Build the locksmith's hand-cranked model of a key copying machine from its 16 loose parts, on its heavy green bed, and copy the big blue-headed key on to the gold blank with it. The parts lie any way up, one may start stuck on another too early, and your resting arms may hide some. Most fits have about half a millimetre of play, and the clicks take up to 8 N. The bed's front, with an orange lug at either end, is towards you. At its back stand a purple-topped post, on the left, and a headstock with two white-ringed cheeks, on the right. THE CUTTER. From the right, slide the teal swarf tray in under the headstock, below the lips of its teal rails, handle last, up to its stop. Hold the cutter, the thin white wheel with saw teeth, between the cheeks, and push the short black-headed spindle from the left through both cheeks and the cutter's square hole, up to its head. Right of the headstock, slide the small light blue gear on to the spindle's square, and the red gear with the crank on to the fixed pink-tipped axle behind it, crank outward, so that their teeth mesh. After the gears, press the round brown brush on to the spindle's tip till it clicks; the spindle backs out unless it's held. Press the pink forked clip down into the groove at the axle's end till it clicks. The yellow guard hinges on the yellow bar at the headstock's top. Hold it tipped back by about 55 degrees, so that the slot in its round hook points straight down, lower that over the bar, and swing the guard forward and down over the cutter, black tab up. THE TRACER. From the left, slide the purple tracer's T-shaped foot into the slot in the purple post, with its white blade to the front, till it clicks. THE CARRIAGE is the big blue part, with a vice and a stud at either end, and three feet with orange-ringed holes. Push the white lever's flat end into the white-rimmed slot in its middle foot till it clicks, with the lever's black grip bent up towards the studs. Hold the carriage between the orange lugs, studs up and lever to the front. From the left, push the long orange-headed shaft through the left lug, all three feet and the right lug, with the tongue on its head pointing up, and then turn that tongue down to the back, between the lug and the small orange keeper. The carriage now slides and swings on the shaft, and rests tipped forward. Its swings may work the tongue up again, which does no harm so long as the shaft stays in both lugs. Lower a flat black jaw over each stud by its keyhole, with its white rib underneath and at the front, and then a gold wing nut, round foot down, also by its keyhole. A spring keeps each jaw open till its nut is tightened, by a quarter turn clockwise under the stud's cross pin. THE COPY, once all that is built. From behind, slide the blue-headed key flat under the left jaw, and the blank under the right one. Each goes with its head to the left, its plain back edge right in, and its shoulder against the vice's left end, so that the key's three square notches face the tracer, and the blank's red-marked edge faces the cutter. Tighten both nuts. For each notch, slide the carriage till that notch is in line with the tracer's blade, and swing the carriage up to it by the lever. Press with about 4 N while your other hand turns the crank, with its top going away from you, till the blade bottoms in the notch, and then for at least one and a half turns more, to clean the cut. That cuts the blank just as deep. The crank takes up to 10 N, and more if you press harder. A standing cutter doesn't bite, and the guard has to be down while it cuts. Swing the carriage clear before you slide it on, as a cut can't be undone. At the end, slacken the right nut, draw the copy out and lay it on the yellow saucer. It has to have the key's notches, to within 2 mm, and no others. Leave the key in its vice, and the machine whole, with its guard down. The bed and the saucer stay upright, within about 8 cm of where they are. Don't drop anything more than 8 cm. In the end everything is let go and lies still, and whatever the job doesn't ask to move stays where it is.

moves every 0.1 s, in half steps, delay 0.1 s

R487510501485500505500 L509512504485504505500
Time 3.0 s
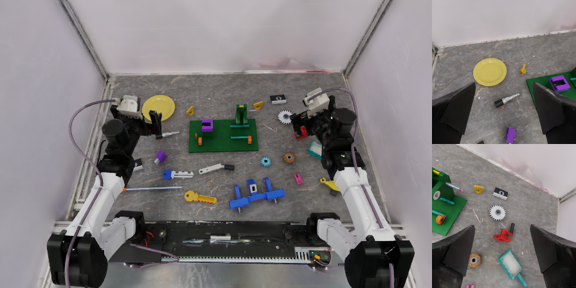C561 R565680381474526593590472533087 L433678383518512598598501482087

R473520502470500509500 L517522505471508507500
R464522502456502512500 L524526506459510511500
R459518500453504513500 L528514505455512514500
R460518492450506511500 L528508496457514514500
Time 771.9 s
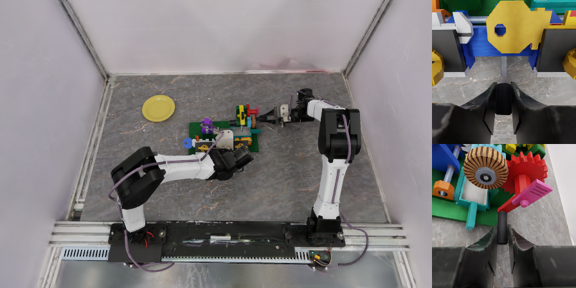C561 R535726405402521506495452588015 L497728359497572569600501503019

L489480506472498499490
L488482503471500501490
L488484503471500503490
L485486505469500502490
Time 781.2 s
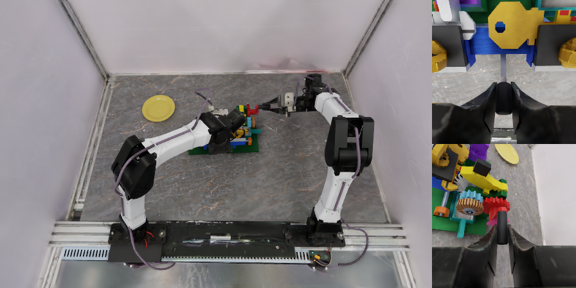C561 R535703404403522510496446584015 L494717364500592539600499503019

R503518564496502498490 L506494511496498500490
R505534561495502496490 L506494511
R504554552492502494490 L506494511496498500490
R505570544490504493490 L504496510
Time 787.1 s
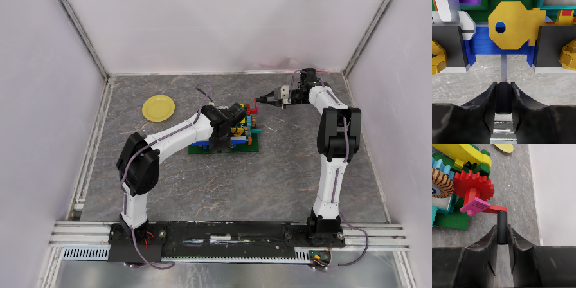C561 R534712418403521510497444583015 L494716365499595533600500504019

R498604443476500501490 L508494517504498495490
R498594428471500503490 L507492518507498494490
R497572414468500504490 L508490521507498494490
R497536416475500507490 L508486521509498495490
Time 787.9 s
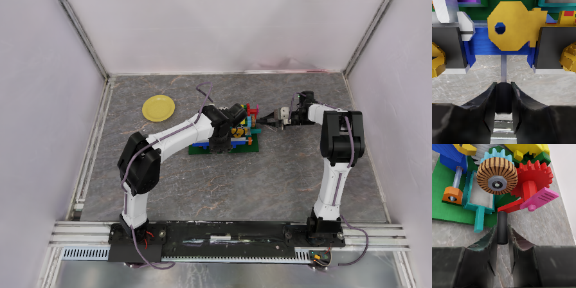C561 R535724400403521508498453588015 L494717364498595531600501503019

R497456462501498503490 L508488521509498495490
R497446471503498503490 L508488521509498495490
R498442484 L508486521509498493490
R499436491503500503490 L508488521509498493490
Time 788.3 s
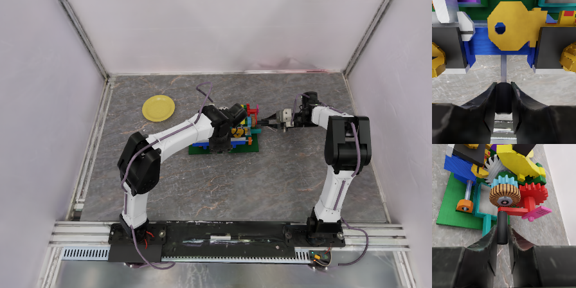C561 R535717395403521509497451587015 L494717364498595531600501503019

R499432506 L508488521509498495490
R497430516503500503490 L508488521509498495490
R496438531 L508488521509498495490
R493444538497498501490 L508488521509498493490
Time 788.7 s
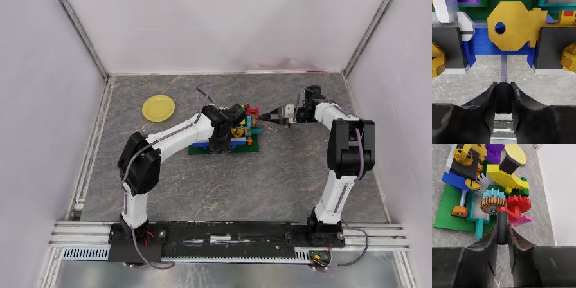C561 R535709396403520510497447585015 L494717364498595531600501503019

R494456550 L508486521509498493490
R496470555492500503490 L508486521509498495490
R495484557491500505490 L508488521509498495490
R494498560491500505490 L508488521509498495490
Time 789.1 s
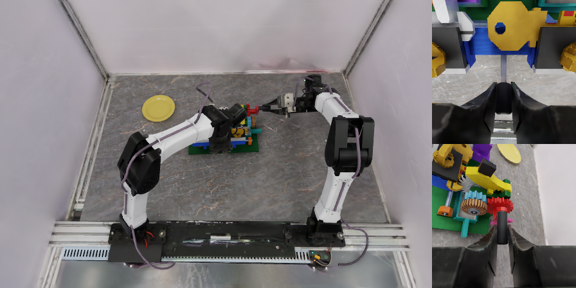C561 R535703403403523510496447585015 L494716364498595531600501503019

R495502548493500506490 L508488521509498495490
R495512543494500504490 L507488518509498495490
R496518535494500504490 L508490517509500495490
R494522539494500504490 L509490515509500495490
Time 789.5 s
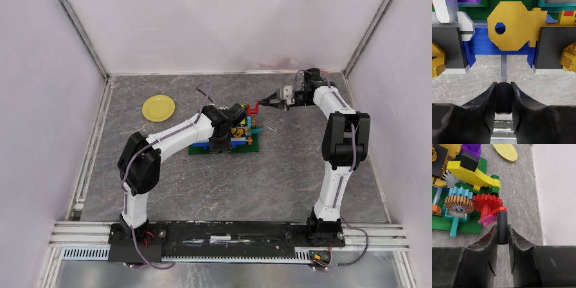C561 R535703409403523510496449586015 L494716364498595531600501503019

R494522534494498504490 L509490515509500495490
R495524528494498504490 L510490513509500495490
R494526524496498505490 L510490513508500497490
R493528521 L508492512508500497490
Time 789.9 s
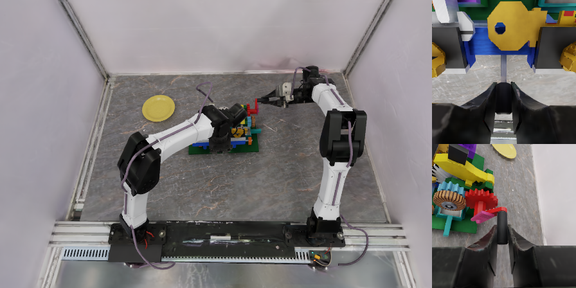C561 R534705412403523509496450587015 L494716364498595531600501503019

R493530521 L508492512508500497490
R494534524 L509492510508500497490
R494536525 L509492510508500497490
R494532519 L509492510508500497490
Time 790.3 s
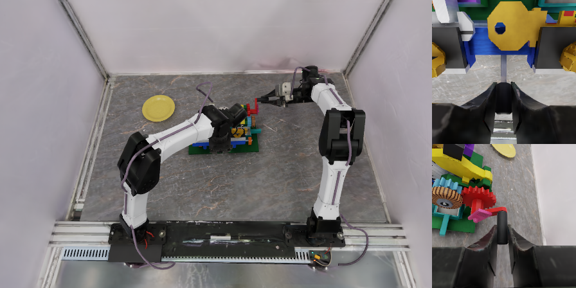C561 R534706414403523509497450586015 L494716364498595531600501503019

R494528515 L509492510508500497490
R493524512 L509492510508500497490
R493524510494500504490 L509492510508500497490
R493524510494498504490 L509492510508500497490
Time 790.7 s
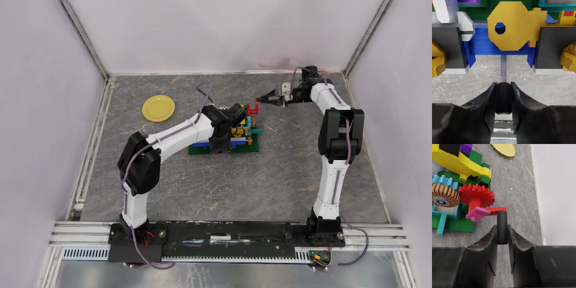C561 R534706415403522509497449586015 L494716364498595531600501503019

R493524510494498504490 L509492510508500497490
R494522508 L509492510508500497490
R495514502 L509492510508500497490
R494504498 L509492510508500497490
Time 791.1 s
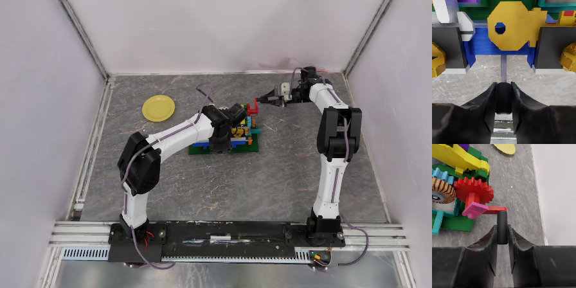C561 R534709417403522509497450587015 L494716364498595531600501503019

R495500496 L509492510508500497490
R495498496 L509492510508500497490
R495498496 L509492510508500497490
R495496496 L509492510508500497490
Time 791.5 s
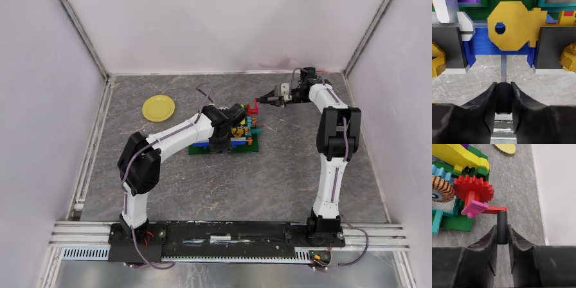C561 R534710417403522509497450587015 L494716364498595531600501503019

R497496497 L509492510508500497490
R499496497 L509492510508500497490
R499496497 L509492510508500497490
R499496497 L509492510508500497490
R499498497 L509492510508500497490
L509492510508500497490
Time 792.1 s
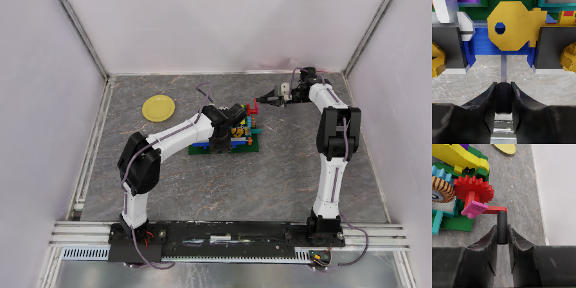C561 R534710417403521509497451587015 L494716364498595531600501503019

L509492510508500497490
L509492510508500497490
L509492510508500497490
R503500499500502500522 L506502501509500499490
R506500501500502500522 L505514489511502500490
R506502502500502500521 L503522482514502502490
R506502502 L499530478518502503490
R505504504 L497528481525500502490
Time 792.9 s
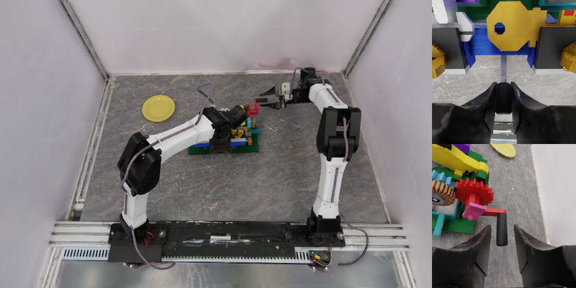C561 R534709416402519508498452588036 L494717364498594533600501503019

R506506502 L496534479525500502490
R513500499501502494500 L498538475527500503490
R519492495 L496544472524500504490
R530480491 L497550471524500506490
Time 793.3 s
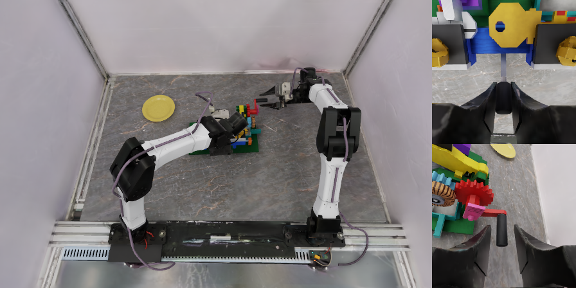C561 R534709415402519507498453588036 L494717364499588547600500503020

R542468494504502495500 L498556469522500505490
R549462497507502494500 L498560469520500504490
R546464498509502495500 L497564466517500505490
R534482497504502495500 L497566466509500504490
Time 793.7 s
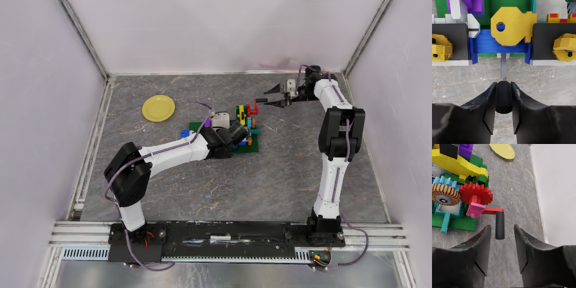C561 R538703415402520508498453588036 L494717364498580560600499504020

R520502493 L498572464509500504490
R512510497 L499576462509500504490
R510510502 L499582462513500505490
R509508504506500496500 L499586462511500505490
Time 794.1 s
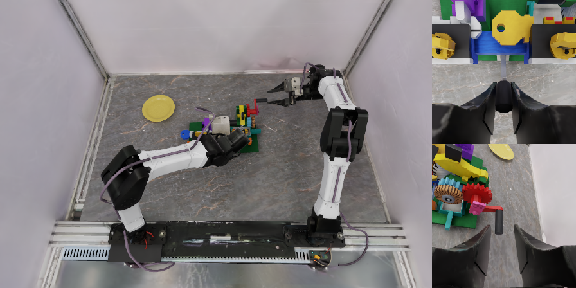C561 R540701413402520508498454589036 L495716364498572569600499504020

R510508507506500496500 L497592460511502505490
R510508507506500496500 L497596460510502502490
R509508508 L498600458507502503490
R508506506 L496606457502504505490
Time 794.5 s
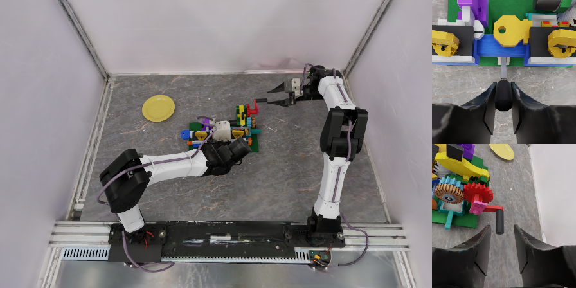C561 R540702413402520508498453588036 L495716364496562579600499505020

R507502505 L497608455496506505490
R503500503 L497608455488506503490
L497608455482508506490
L497608455479510504490
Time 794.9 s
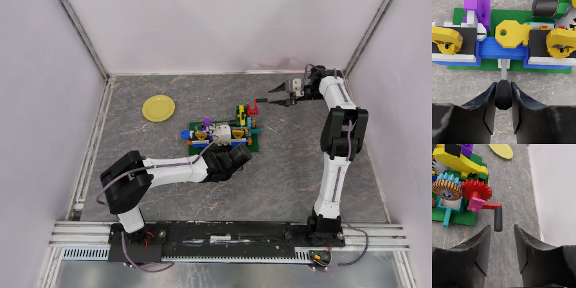C561 R541702414402520509498451587036 L495716365495554584600499507019

R501506498 L497610455476510505490
R501506498 L497608455476510505490
R501504498 L498610454476510505490
L498610454476510505490
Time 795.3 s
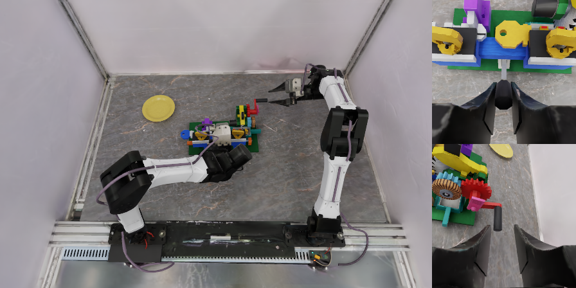C561 R541702414403521509497451587036 L495716365495553584600499507019

L498610454476510505490
L498610454476510505490
L498610454476510505490
L498610454476510505490
L498610454476510505490
L498610454476510505490
R500500500 L500500500500500500490
hold
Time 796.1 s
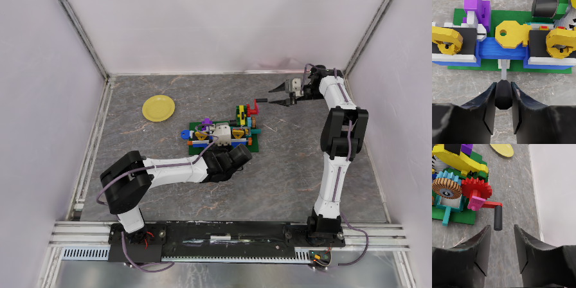C561 R541702414403521509497451587036 L495716365495553584600499507019

hold
L505506493
L505506493
L501512492497508503490
